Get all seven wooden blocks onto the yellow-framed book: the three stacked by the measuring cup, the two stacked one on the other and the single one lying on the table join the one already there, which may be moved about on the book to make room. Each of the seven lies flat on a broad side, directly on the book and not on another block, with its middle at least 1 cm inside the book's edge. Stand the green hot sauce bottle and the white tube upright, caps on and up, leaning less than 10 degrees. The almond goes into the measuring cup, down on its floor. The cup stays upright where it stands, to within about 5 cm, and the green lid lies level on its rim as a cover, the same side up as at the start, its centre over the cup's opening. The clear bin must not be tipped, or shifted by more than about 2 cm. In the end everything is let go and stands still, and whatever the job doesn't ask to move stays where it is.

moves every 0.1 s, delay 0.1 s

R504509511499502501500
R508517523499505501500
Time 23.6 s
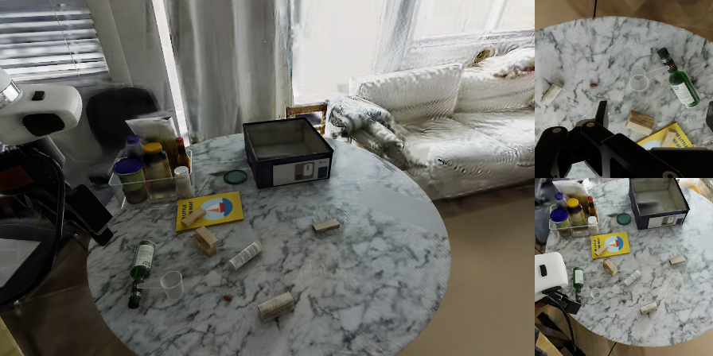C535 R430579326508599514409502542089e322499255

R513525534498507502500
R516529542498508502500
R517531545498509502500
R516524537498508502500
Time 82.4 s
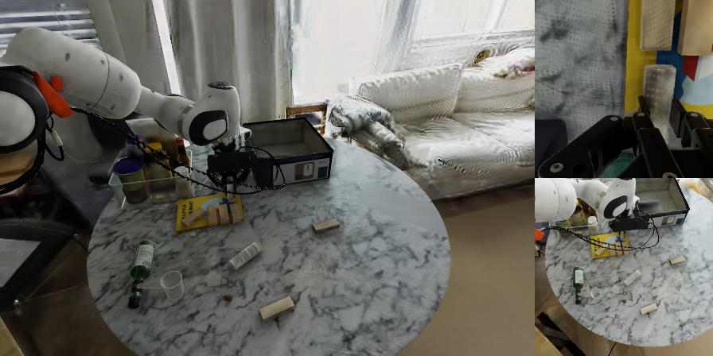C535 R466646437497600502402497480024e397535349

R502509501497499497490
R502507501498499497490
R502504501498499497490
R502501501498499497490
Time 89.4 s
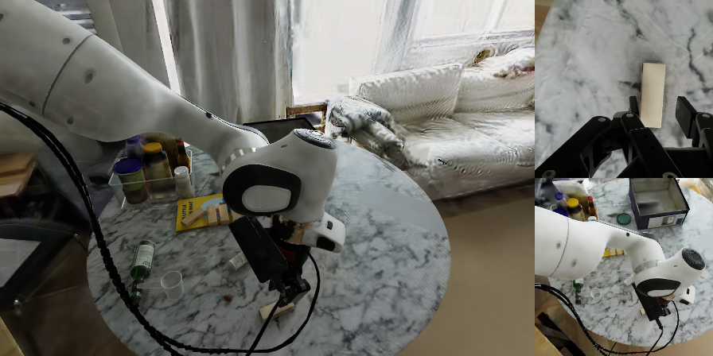C535 R500639338482598489457502590040e406519323

R499504504
R499504504
R499504504
R499504504
R499504503
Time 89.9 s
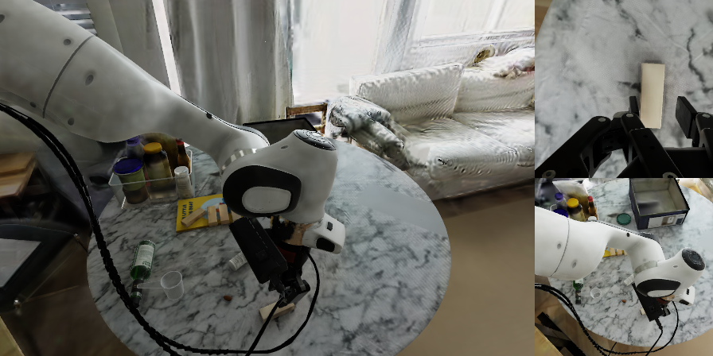C535 R500639338481598490458502591040e407519323

R500503502
R500502502
R500501502
R500500503
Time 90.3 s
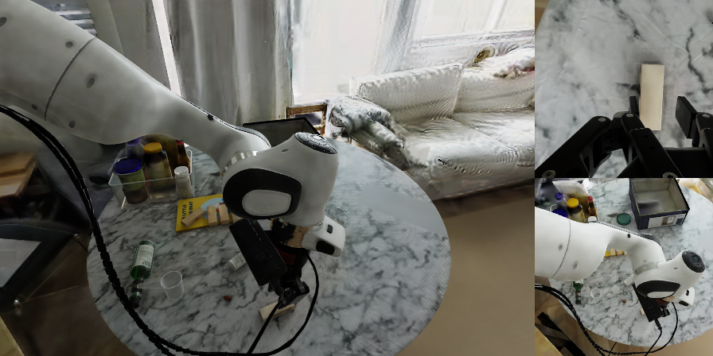C535 R500640338481598490459501591040e407519323

R500500503
R500500503
R501500502
R501500502
R501500502
R501500502
R501500502
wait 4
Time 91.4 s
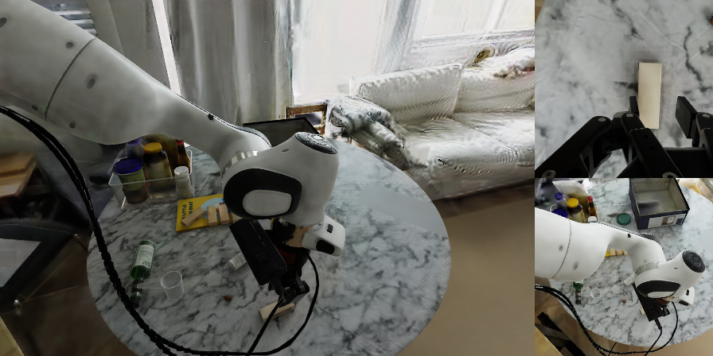C535 R500640339481598491458500591040e407519323

hold
hold
hold
hold
hold
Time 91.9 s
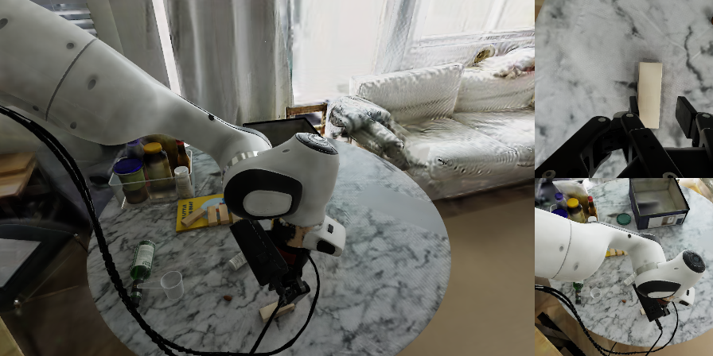C535 R500640339481598491458500591040e407520323

R499508499
R500514499500501500500
R500518498
R500519498
R500517499500501499500
R500514499
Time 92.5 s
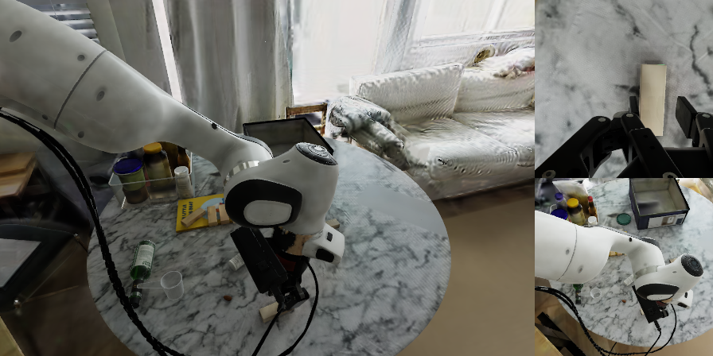C535 R500645338480598491458500591040e408521323

R500510500
R500509500
R499508500
R499509500
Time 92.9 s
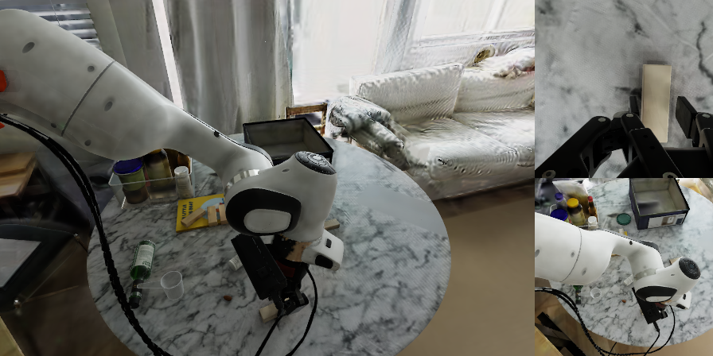C535 R500649338481598491459500591040e410523324

R499507500
R499505499
R499502499
hold
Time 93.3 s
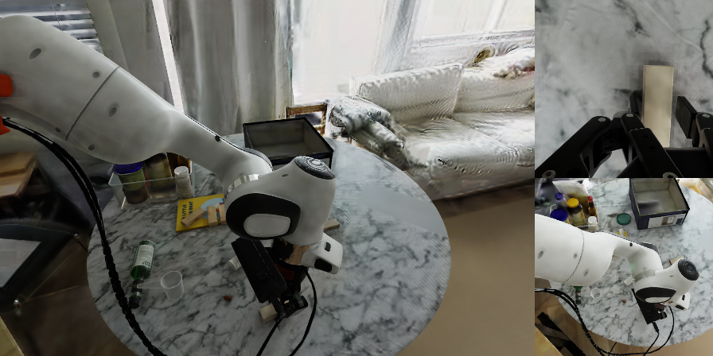C535 R500650338481598491459500591040e410524324

hold
hold
R499500500500501500460
R499500500500501500460
R499500500500501500463
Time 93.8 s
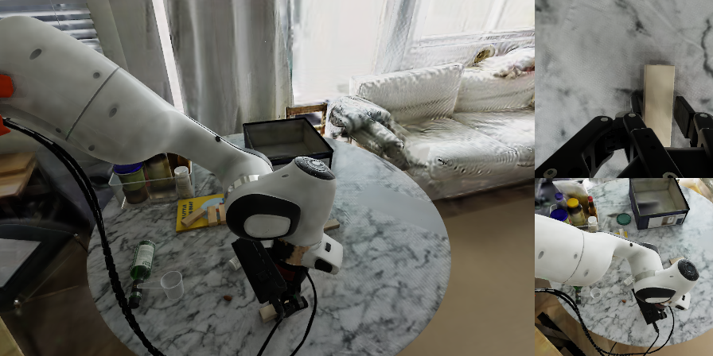C535 R500650338481598491459500591027e410524324

R499500500500501500473
R499500500500500500475
R499500500500500500475
R499500500500500500475
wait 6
R499492500
R499484500
R496468505
R493453509500501500490
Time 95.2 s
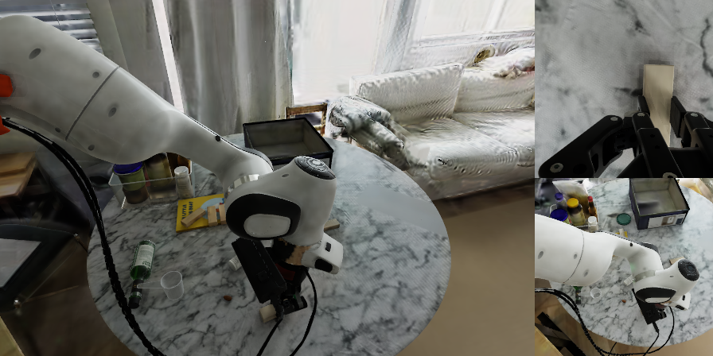C535 R500650339481598492459500591024e410523324

R484453520
R474459528498503502490
R469469532497504502490
R465482534496504502490
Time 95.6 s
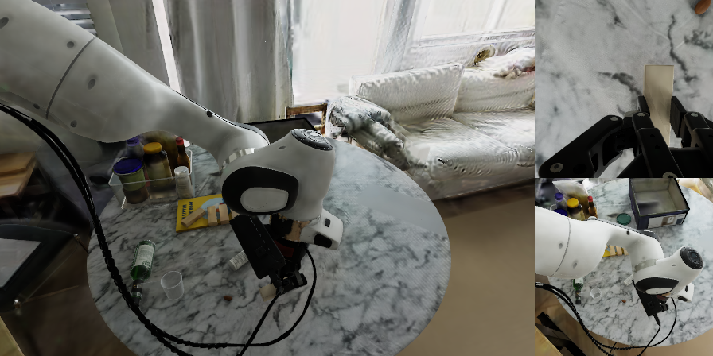C535 R499638347483598495460497591024e406518324

R465489534496504502490
R465493533496505502490
R472493523496504502490
R473492523496504501490
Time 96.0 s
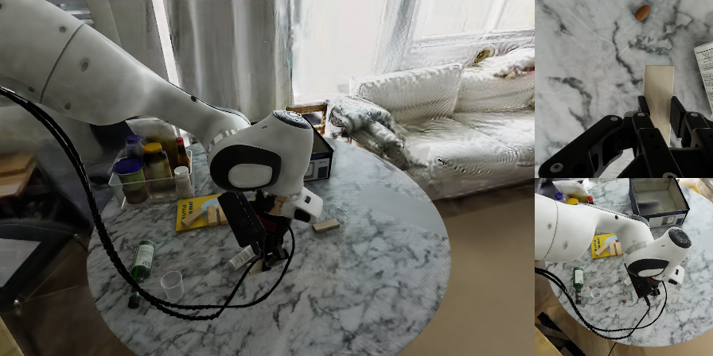C535 R491637360482598495461497592024e402517327

R473492525496505501490
R471491530496505501490
R475492524497504501490
R474492526497504501490
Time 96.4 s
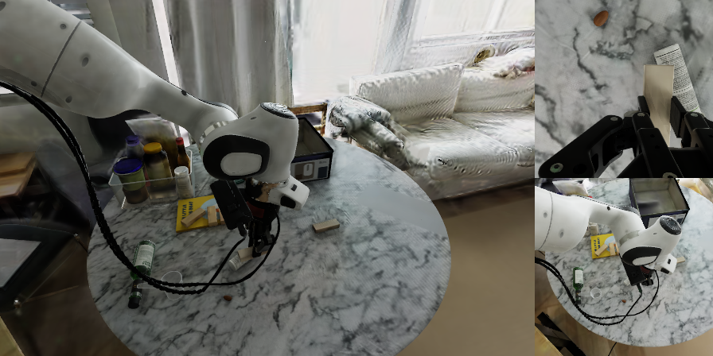C535 R486637371481598495463498593024e399516330

R474492527497505501490
R472492531497506501490
R476492525497505501490
R476492528497505501490
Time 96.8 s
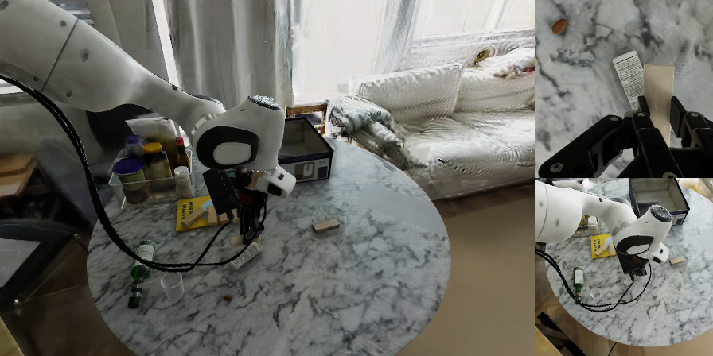C535 R480637380481598495465498594024e397516333

R476492530497505501490
R475492535497505501490
R479492528497505501490
R479493530497505501490
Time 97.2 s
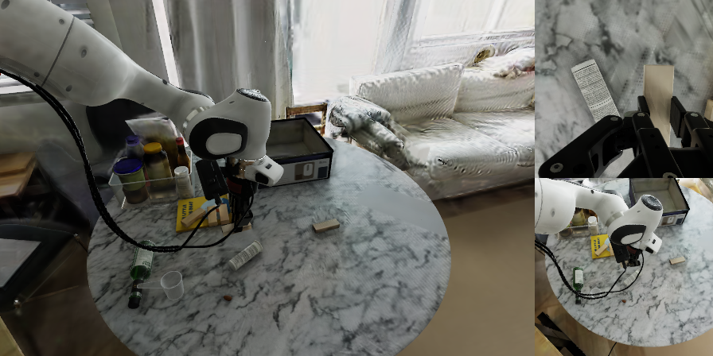C535 R474636391481598495467498595024e395516336

R479495531497505501490
R476496536497505502490
R481497529497505502490
R480498531497505502490
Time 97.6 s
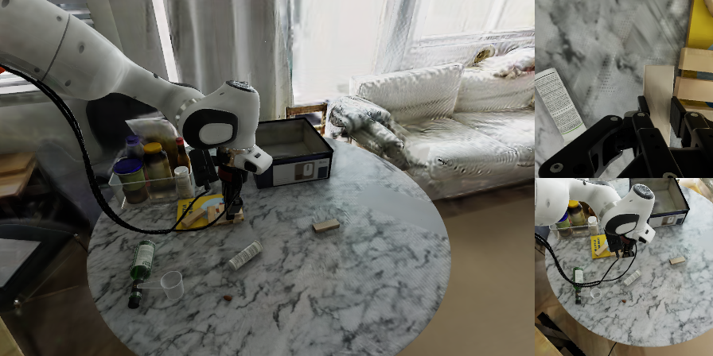C535 R468635401481598497470498595024e393517339

R480499533496505501490
R478499537496505501490
R482499530496504501490
R481500532496504502490
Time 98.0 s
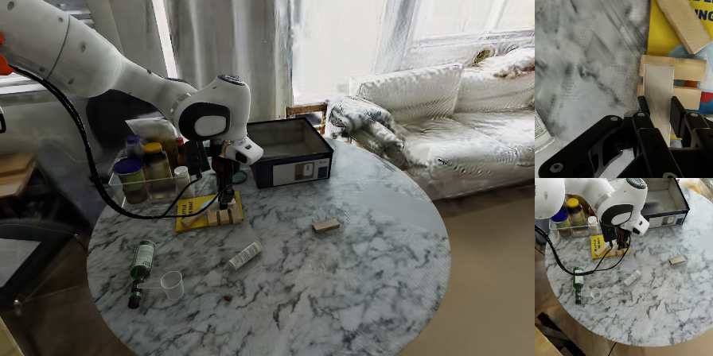C535 R462635412481598497472498596024e391519342

R481500533496505502490
R479499538496505502490
R482500531496505501490
R481505532496504501490
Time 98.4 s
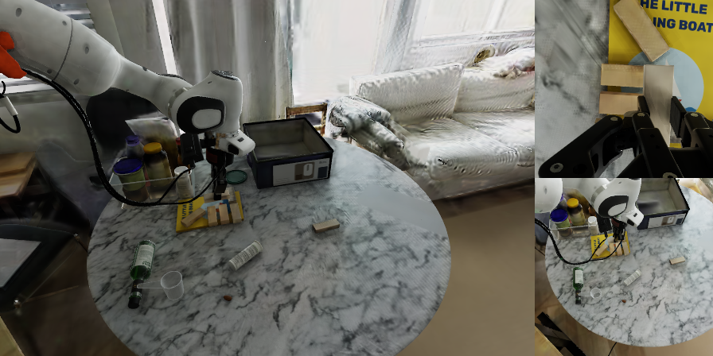C535 R458635420480598498474497597024e390522345

R482510531496505501490
R483512529496504501490
R487517522496504501490
R492520514496503501490
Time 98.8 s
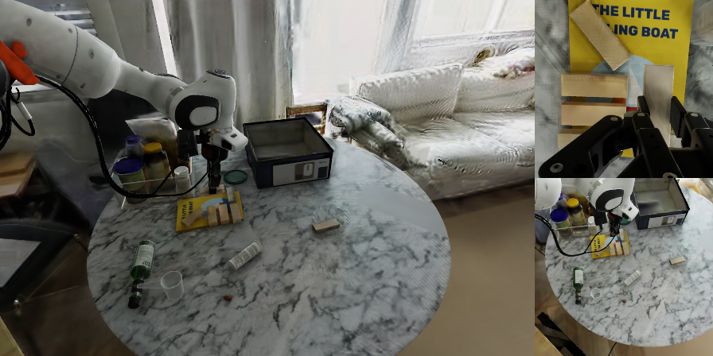C535 R453637430480598498476497597024e389526349

R495521508496503501490
R498517505497503500490
R499514504497503500490
R499511504497503500490
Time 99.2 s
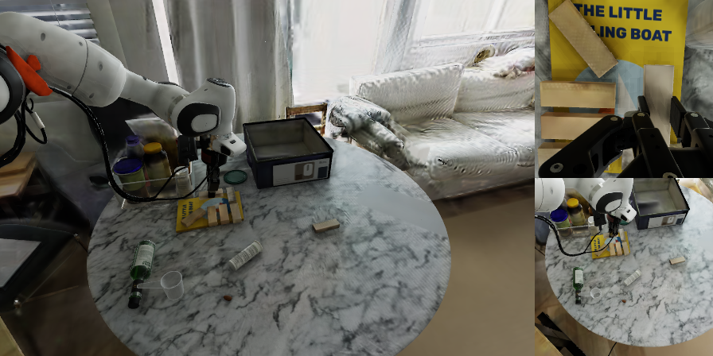C535 R451644432479598497477498597024e390530352

R500510504498502499490
R500510504498502499490
R500510503
R500511504
